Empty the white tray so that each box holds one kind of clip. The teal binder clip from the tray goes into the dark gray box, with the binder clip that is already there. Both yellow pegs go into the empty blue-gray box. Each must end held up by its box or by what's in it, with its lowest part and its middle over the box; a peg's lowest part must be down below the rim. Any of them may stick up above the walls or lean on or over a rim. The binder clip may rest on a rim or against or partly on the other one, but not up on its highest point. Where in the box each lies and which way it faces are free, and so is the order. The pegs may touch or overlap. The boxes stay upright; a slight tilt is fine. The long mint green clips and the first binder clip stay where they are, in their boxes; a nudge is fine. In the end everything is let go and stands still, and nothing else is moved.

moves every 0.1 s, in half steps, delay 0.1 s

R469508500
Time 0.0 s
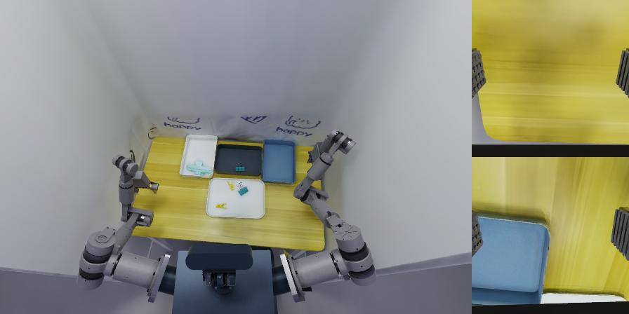C561 R580780382498600500505500400082e559755343 L375794361501600499600499497082e370773325

R442514500 L504506496
R413518499500480500500 L504506496
R397522500500462500500 L504504497
R394526498501438498500 L504502497
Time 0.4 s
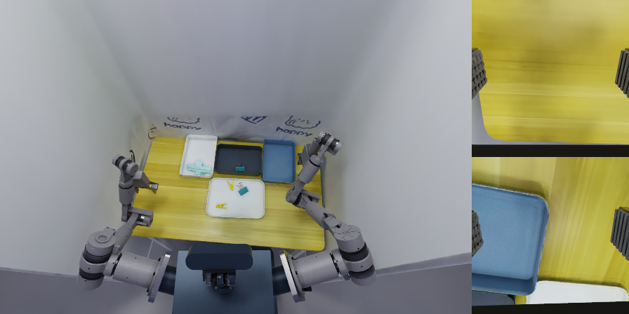C561 R563784382498600500518501402082e551757339 L375794361501600499600499497082e369773325

R394526498501418498500e493522474 L504502497
R392526497501416498500e507520481
R401526497501416498500
R396526497499414497500
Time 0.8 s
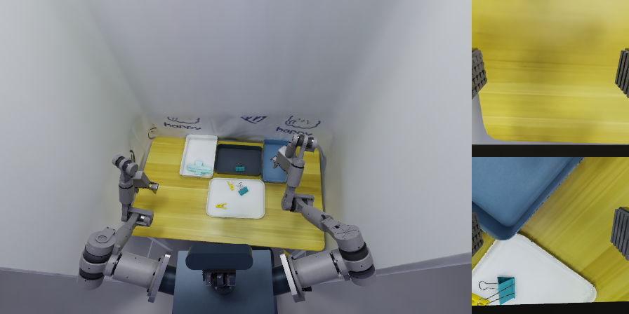C561 R539789382498600501574502433082e546760334 L375794361501600498600499497082e370773325

R396526497499416497500
R396526497501416498500e511494510
R395524499501416498500e517488520
R406524500502418496500
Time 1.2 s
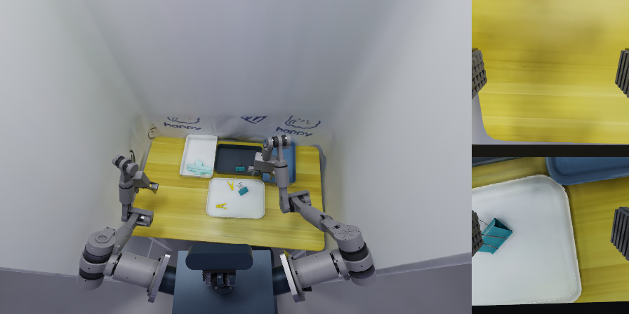C561 R515795381498600500600502493082e544759333 L375794361501600498600499497082e370773325

R404524499501420498500
R414522497501430498500
R427518499501440498500e499464529
R444514501501462498500e505466530
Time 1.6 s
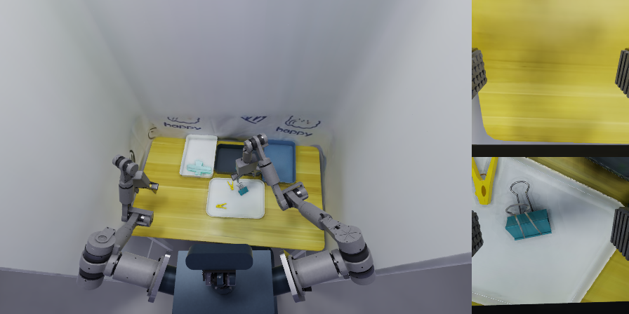C561 R494800380497600499588503548082e541754336 L375794361501600498600499497082e370773325

R464510504502482496500
R484508501499492497500
hold
R504500502
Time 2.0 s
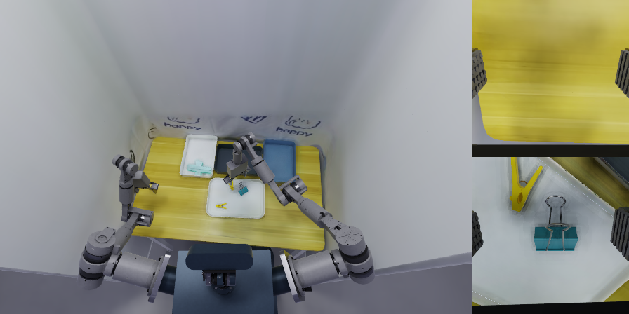C561 R489801380498600499583502556082e541751338 L375794361501600498600499497082e370773325

R504502502
R504502502
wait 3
R516516486501500498494
R529532470500500500494
R534548463500498500491
R536556464500498500495e560544488
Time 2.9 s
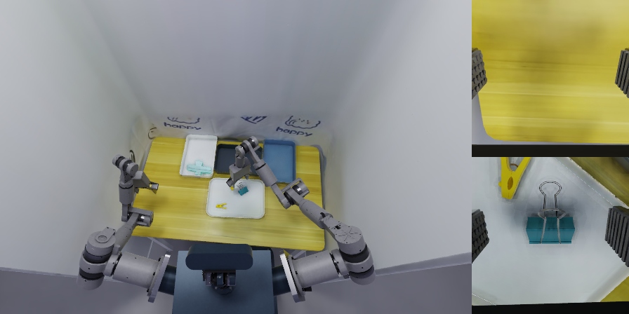C561 R494807376499600501583500556074e545756336 L375794361501600498600499497082e370773325

R524554474e554530496
R519548489
R508536493
R504528497
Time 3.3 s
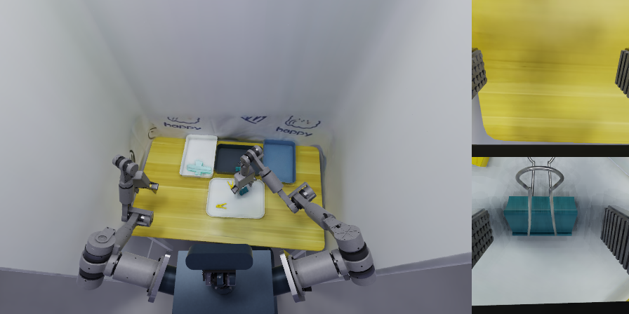C561 R498817372499600500583501556072e553761335 L375794361501600498600499497082e370773325

R501516498e519496512
R501508498e521490520
R504502500501500498472
R500498500501500498472
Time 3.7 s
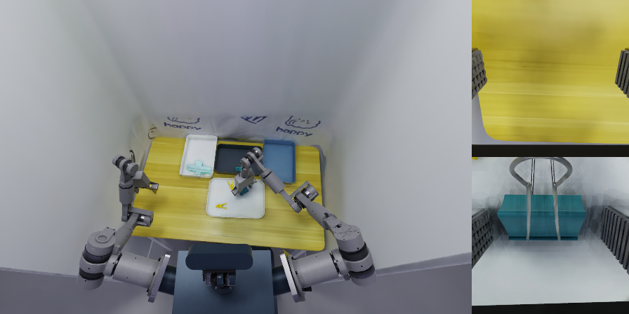C561 R498819372499600500583500556063e556762335 L375794361501600498600499497082e370773325

R500500500500500500481
Re508496506
R500500500500500500495e507494508
R501500503500500500495
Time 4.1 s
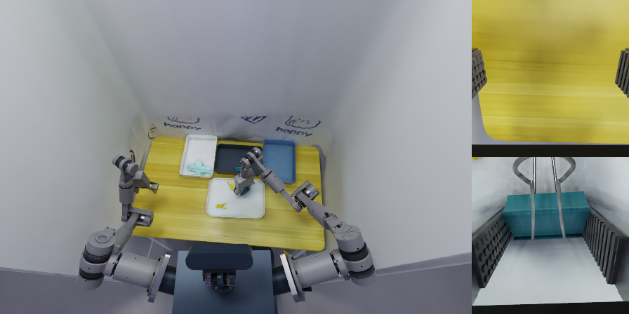C561 R498819371499600500583501556049e556761336 L375794361501600498600499497082e370773325

R500500500500500500505
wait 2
R500472500
R500444500
R492422516505500503500
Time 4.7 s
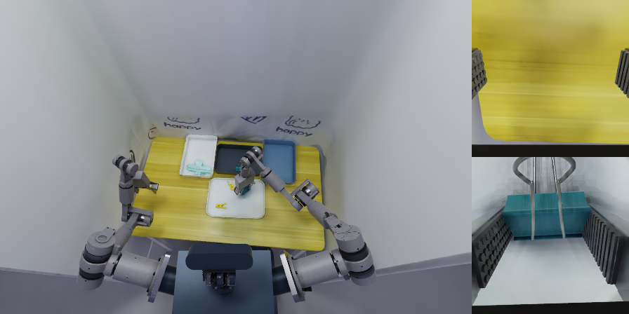C561 R498814371500600500582500557049e556758339 L375794361501600498600499497082e370773325

R485406530508500506500
R466436563510500507500e487444538
R449470593512500508500e479440537
R449486602512500508500
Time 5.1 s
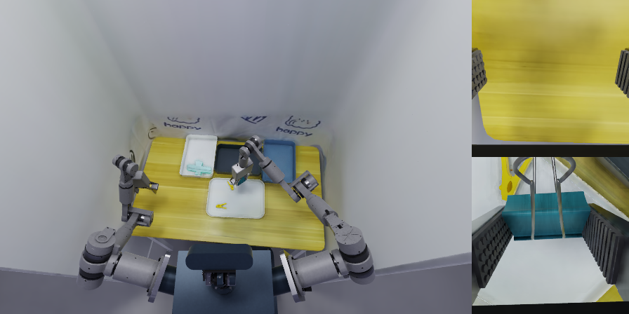C561 R491800384494600507583501557049e552748345 L375794361501600498600499497082e370773325

R450498600512500508500
R449502597512500508500
R447504596510500507500
R460532571508500506500
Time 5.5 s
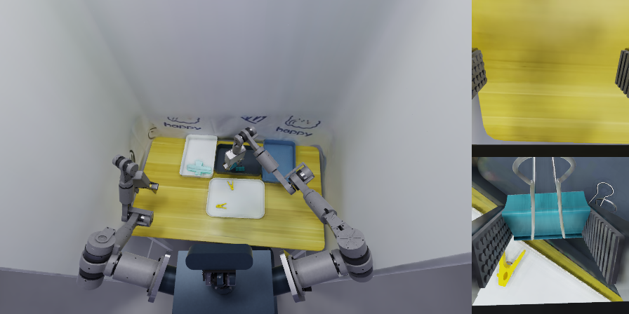C561 R479801407487598516582501557049e545739348 L375794361501600498600499497082e370773325

R474558547509502505500
R489562521
R496560503e499504497
R501544498e504500502
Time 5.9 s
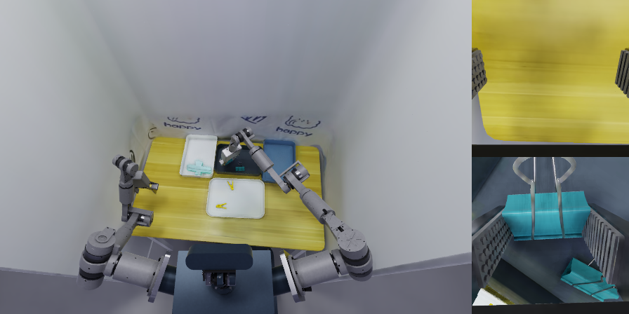C561 R475813413485597520583501556049e541736347 L375794361501600498600499497082e370773325

R503530499
R502514501
hold
hold
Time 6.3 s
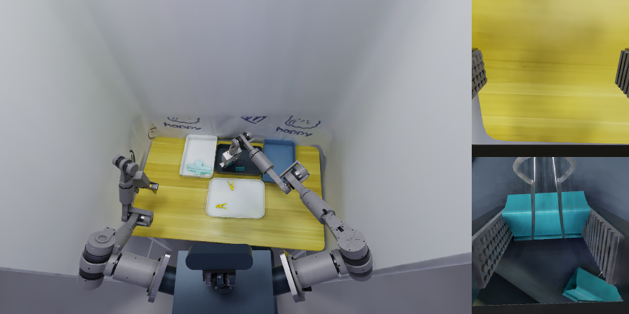C561 R476817413486597520583501556049e541736347 L375794361501600498600499497082e370773325

hold
R500498500500500500518
R500498500500500500518
R501478498500500500515
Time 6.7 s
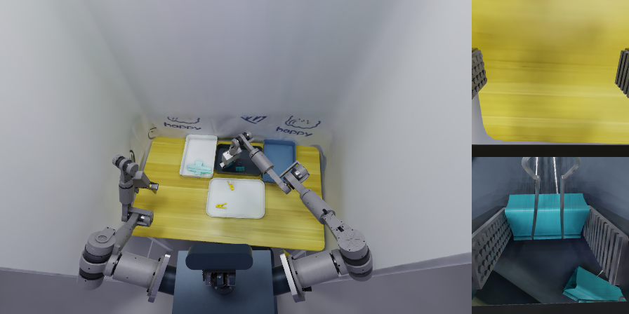C561 R476817413486597520583501556062e541736348 L375794361501600498600499497082e370773325

R503456495500500500505
R505432489496506500500
R507416481493512496500
R507442454486522493500
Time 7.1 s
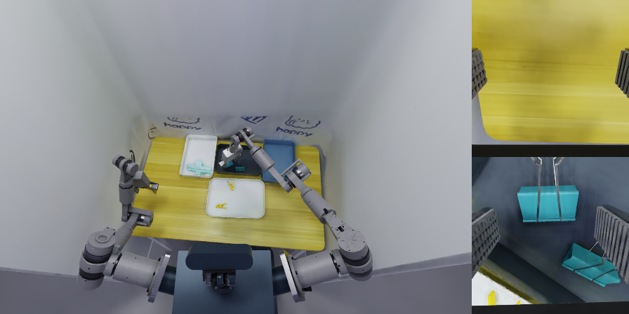C561 R478804410489598517585501552065e542734349 L375794361501600498600499497082e370773325

R508472426480532490500e482478500
R504498426480530490500
R506514436484526492500
R503516450489520495500
